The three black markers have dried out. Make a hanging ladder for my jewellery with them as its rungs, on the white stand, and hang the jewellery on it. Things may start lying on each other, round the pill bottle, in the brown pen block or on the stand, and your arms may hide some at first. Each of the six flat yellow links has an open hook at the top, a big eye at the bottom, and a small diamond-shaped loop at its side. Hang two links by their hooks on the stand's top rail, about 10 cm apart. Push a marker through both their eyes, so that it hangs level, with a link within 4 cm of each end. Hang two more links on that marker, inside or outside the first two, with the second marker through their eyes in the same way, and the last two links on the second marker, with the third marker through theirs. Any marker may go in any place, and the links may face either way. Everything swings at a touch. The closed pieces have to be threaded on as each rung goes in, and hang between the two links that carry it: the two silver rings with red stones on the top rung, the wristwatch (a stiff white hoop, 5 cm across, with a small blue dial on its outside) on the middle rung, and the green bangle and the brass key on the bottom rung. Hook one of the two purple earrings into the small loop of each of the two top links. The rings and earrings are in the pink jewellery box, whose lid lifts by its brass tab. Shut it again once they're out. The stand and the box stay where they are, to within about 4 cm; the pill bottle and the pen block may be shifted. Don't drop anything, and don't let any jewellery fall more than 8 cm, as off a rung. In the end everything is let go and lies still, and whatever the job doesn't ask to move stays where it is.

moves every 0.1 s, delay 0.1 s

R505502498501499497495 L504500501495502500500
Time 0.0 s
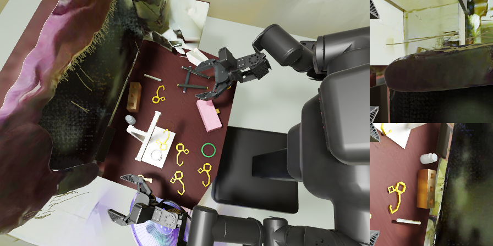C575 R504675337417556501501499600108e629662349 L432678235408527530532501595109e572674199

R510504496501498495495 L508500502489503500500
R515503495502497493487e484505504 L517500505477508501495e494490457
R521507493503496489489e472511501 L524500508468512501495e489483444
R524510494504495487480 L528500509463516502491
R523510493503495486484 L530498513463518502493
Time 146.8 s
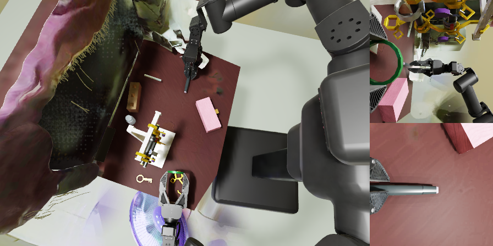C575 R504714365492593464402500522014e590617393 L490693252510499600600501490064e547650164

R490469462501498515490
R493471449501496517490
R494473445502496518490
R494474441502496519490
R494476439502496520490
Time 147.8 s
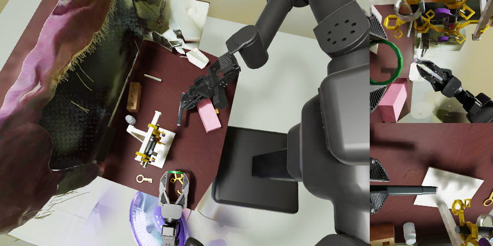C575 R495692315437572471423438512014e591622392 L490693252510499600600501490064e547650164

R497496431502497519490e477564463
R501503435501498516490
R500505441502498515490
R498503458502498511490
R498502473502499507490
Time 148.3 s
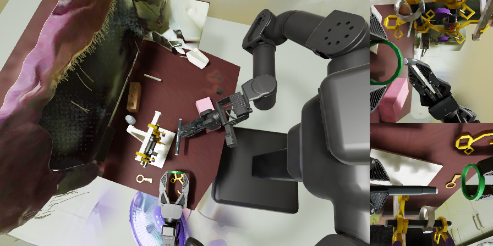C575 R493690286419551471446416506014e580648375 L490693252510499600600501490064e547650164

R496499490502500505490
R498498495
R496497501
R496497501
R496497501
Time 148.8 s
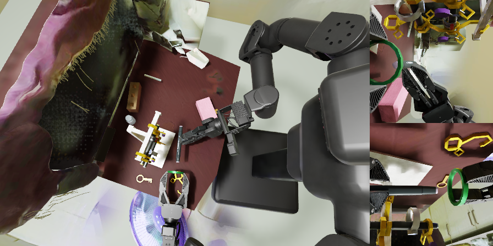C575 R493691281417547472450414504014e576651370 L490693252510499600600501490064e547650164

R496497501
R496497501
R496497501
R497498501
R498499500
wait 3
L500500503
L501500505
L502500512
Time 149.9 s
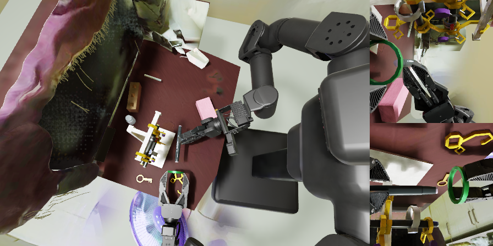C575 R492691281416547472450413504014e576651370 L490693252510499600600501490064e546650165

L503501518
L503500524
L503500525
L504499526
L504499527
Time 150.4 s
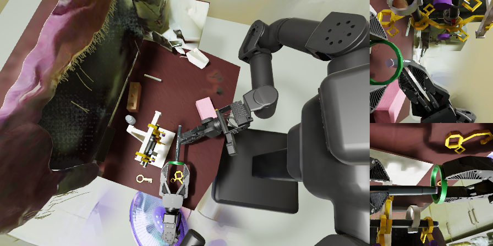C575 R492691281416547472450413504014e576651370 L490693262509500600600501491064e546651167

L504499526
L503499522
L503499518
L502500515
L502500512
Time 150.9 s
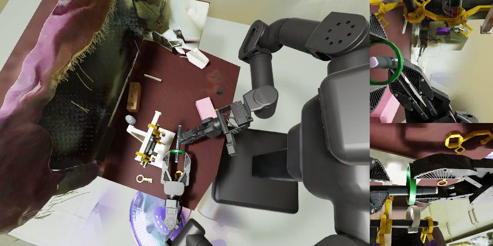C575 R492691281416547472450413504014e576651370 L492693273510499600600501490064e544653170

L501501510
L501501508e502505506
L501501507
L501502506
L502503506
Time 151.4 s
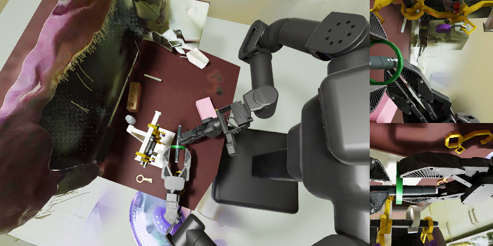C575 R492691281416547472450413504014e576651370 L492694277510499599599501490064e544655172

L501504503
L500504501
L500503500
L501501501
hold
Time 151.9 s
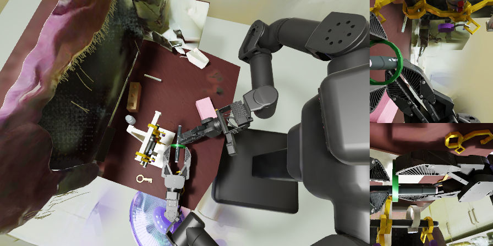C575 R492691281416547472450413504014e576651370 L492695278510499600600501490064e544655173

hold
L501500500501500501515
L501500500501500501515
L501502500500500500514
L501501500500500500507
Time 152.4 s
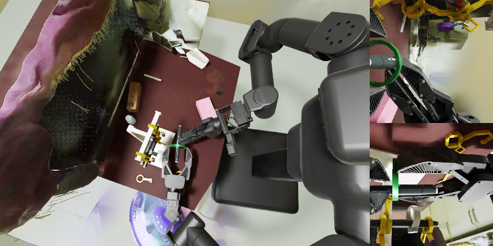C575 R492691281416547472450413504014e576651370 L492695278510498600600502490074e544656174

hold
hold
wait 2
L499501497
L499501493
L498500481
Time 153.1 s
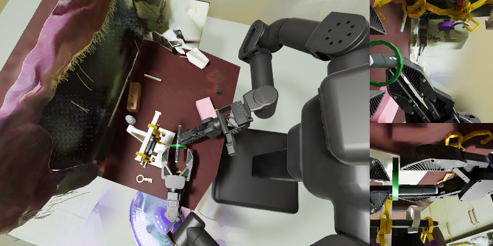C575 R492691281416547472450413504014e576651370 L492695277510498599599502490078e545655173

L496500470
L493502459498500499500
L492502454497500499500
L483500453489497495500
L476499456481496491500
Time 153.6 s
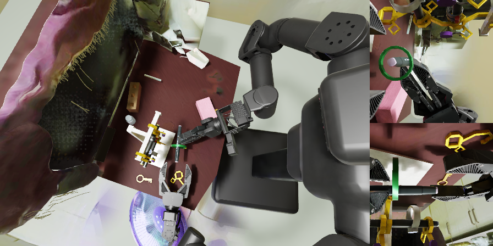C575 R492691281416547472450413504014e576651370 L490695260510503599599499490078e546650167

L468493460474494488492
L465492467469492486492
L466491473469490487489
L467492480471489488493
L470497487471487489491
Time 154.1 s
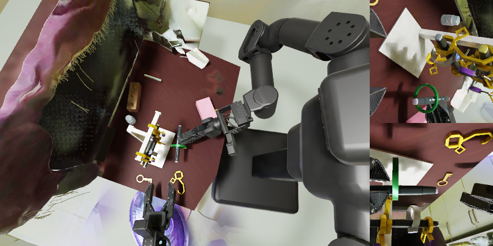C575 R492691281416547472450413504014e576651370 L474696241502550587596474513069e542629152

L469497492471485492494
L471499502472483493491e467501527
L470502507473482494493e460509542
L475503514476482496491
L476504514478482498494
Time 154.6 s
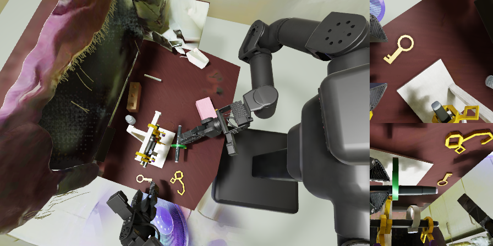C575 R492691281416547472450413504014e576651370 L459700237491587548580478556058e527626163

L482505514483486499494
L487505514488488499500e480507545
L490506511490489500500e485498533
L490505507491491500500
L493504505494494500500
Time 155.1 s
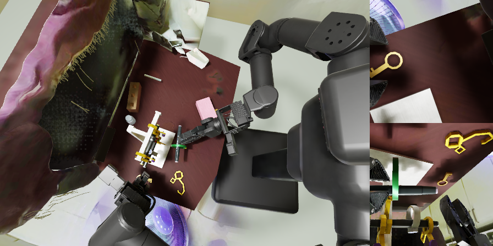C575 R492691281416547472450413504014e576651370 L451704243483597518564496577052e515630186

L497502505496496500500
L499501501e496493503
Le497493498
L498499496
hold
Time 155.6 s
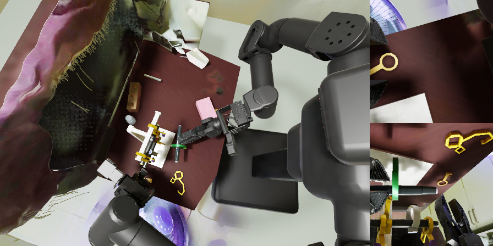C575 R492691281416547472450413504014e576651370 L450705244482598513560501580051e513630191

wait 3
L500503500
L500507500
L499515500
L500521500e499495497
L501523500e498494498
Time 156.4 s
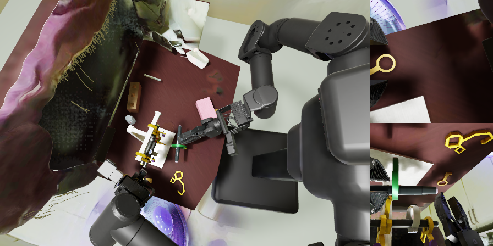C575 R492691281416547472450413504014e576651370 L449710246482597514560500580051e513630191

L498521495
L498517497
L500514500
L501510501
L501508500
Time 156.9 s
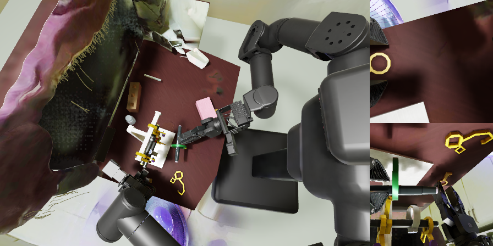C575 R492691281416547472450413504014e576651370 L449717244482598513560501580051e513629191

L500504500500500500460e498494500
L500502500500500499460e497494499
L498499497499500500460
L500501499500500500469
L501501500500500500469
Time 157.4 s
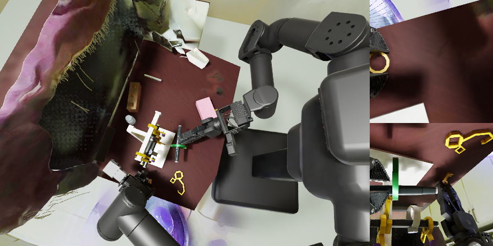C575 R492691281416547472450413504014e576651370 L448718245483598513560500580032e512628191

L501500500500500500469
hold
hold
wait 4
L500496500
L500491500
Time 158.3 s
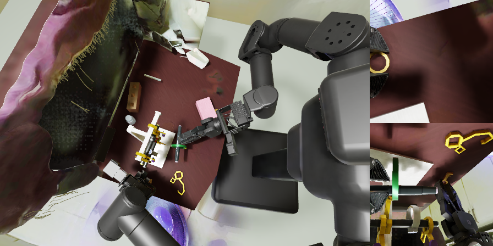C575 R492691281416547472450413504014e576651370 L449718245483598512560500580032e512628191

L501482501502502500490
L502475501505503500490
L508476502510508500490
L513480502515512500490e510484461
L518482501519516501490e519485451
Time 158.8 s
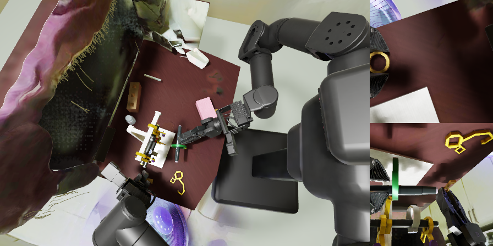C575 R492691281416547472450413504014e576651370 L452709246486596525566491574032e515625182

L522482499522518502490
L529483501526520504490
L533484501529521506490
L535487499530520507490
L534489499530518508490
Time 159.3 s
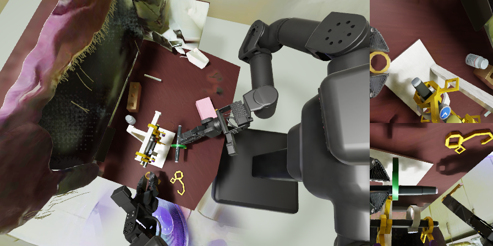C575 R492691281416547472450413504014e576651370 L464697248495571570588470536032e529622159

L533494500530514510490
L531496499529512510490
L532499498529510511490
L530499500530508513490
L530501501529505512490
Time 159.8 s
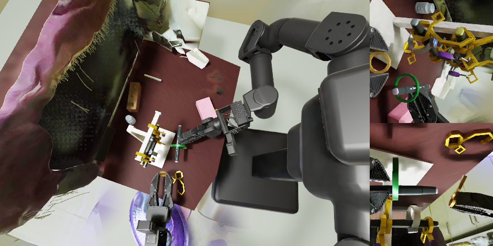C575 R492691281416547472450413504014e576651370 L479690249506523597598483498032e541632155

L527501501528503512490
L520502500520502508490e512543531
L512504501513500505490e510530525
L503500499507499503490
L501502500
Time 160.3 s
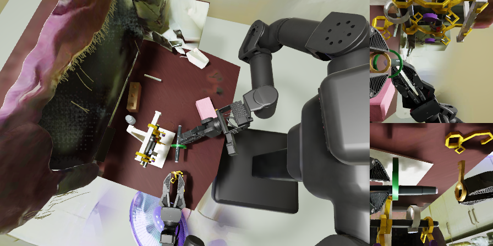C575 R492691281416547472450413504014e576651370 L490689250510487599599501490032e545651167

hold
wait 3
L500499503
L500499505
L501500511
L502501516
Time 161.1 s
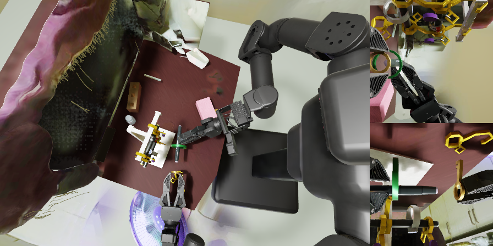C575 R492691281416547472450413504014e576651370 L489689251510486599600502490032e545652169

L503500517
L503500514499500500490
L502500508
L502500505
L501500506
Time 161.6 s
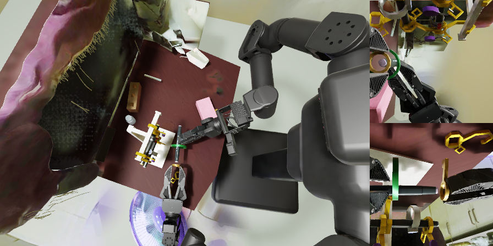C575 R492691281416547472450413504014e576651370 L490689257510487599600502491032e544653170

L501500507
L501500508
L502501508
L502500507
L502500505
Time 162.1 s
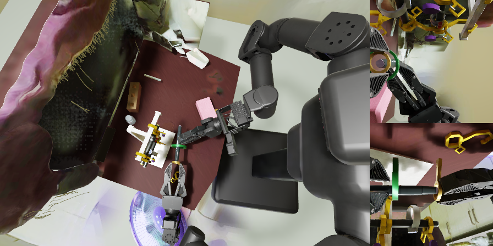C575 R492691281416547472450413504014e576651370 L490689260509487599600502491032e544653170

L501500504
L501501503
L501501502
hold
hold
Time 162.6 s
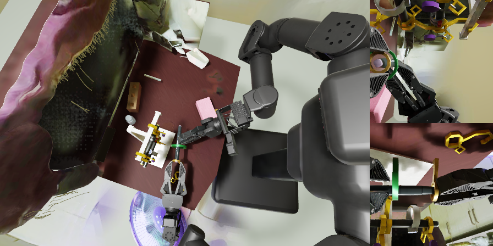C575 R492691281416547472450413504014e576651370 L490689261510487599600502490032e544653171

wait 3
L500500502
L500500504
L501499508
L502499512
L503499514
L502499512
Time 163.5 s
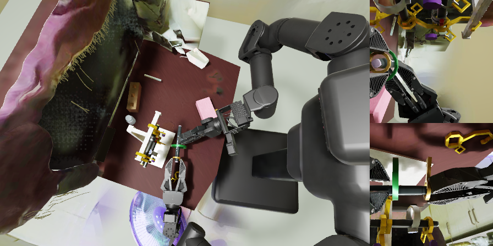C575 R492691281416547472450413504014e576651370 L491690265509487599600502491032e544654171

L502499510
L501499507
L502499506
L501499507
L501499508
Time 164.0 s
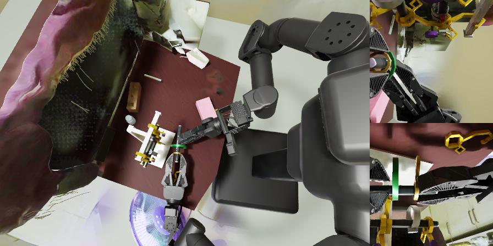C575 R492691281416547472450413504014e576651370 L491690269509487599600502491032e543654173

L501499506
L501499503
L501500502
L501500502
hold
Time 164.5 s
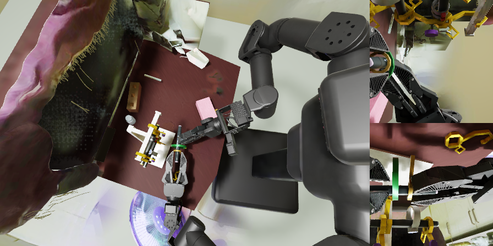C575 R492691281416547472450413504014e576651370 L491690271510487599600502490032e543655174

hold
hold
L500500500500500500517
L500500500500500500517
L500500500500500500515
L500500500500500500507
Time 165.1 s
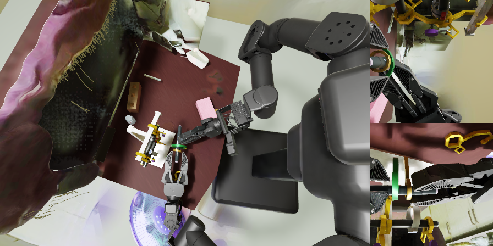C575 R492691281416547472450413504014e576651370 L492690271510487599600502490043e543655174

hold
hold
hold
hold
L500500497
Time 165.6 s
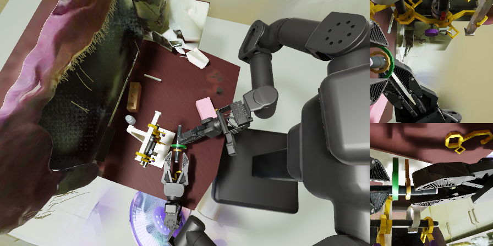C575 R492691281416547472450413504014e576651370 L492690271510487599600502490047e543655174

L499500494
L498500482
L496500471
L495501463499499502500
L495501461499499504500
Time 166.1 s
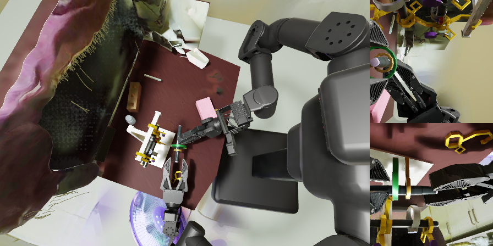C575 R492691281416547472450413504014e576651370 L491689263510487599599502490047e543654172

L496503469496498514500
L498505480494497524500
L499504489493498531500
L498504494492498534500
L497502496492499533500
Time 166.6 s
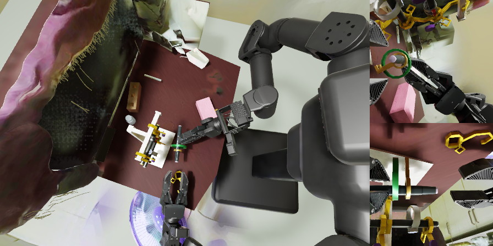C575 R492691281416547472450413504014e576651370 L491692252510501599592538490047e544652170

L497502495492501531500
L496501494493502530500e502500498
L495500495494502528500e507503497
L495499496495501528500
L496497496494503529500
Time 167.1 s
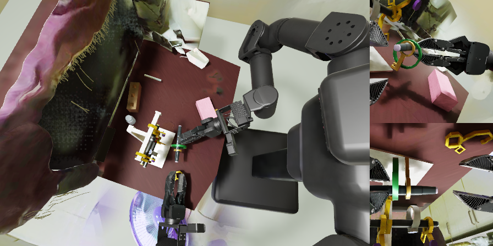C575 R492691281416547472450413504014e576651370 L491695251509521597558578478047e543651169

L497497497494506531500
L497498498493507532500
L496498497492508533500e513501491
L498498496492510534500e514496485
L501501496489514535500
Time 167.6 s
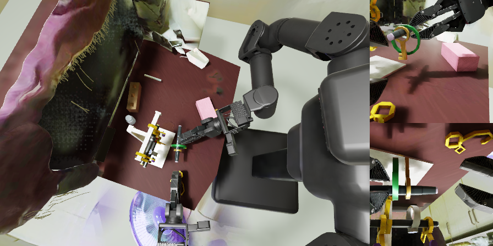C575 R492691281416547472450413504014e576651370 L491698249504539592504592461047e549653167

L502502498489515534500
L502501498489516534500e509482476
L504504498488518533500e508476472
L508508498486520531500
L508507499487521529500
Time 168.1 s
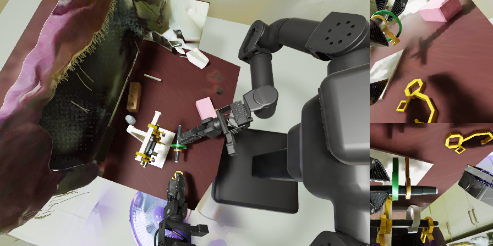C575 R492691281416547472450413504014e576651370 L490700247498559580441564451047e554646157

L507507499487523528500
L507507499486523528500
L506506500486523526500
L507506499487523523500
L505504500491517516500
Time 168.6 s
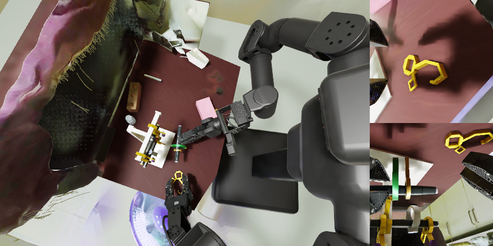C575 R492691281416547472450413504014e576651370 L491704245492577563403509477047e553637150

L504502501494511510500
L502501501497505505500
L502499501
hold
hold
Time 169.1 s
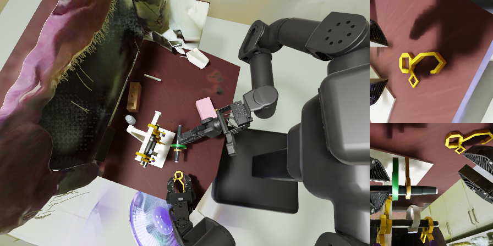C575 R492691281416547472450413504014e576651370 L492705245491580560401499486047e552635150

hold
L499503501
L499506502
L499513504
L499517506
L500520507
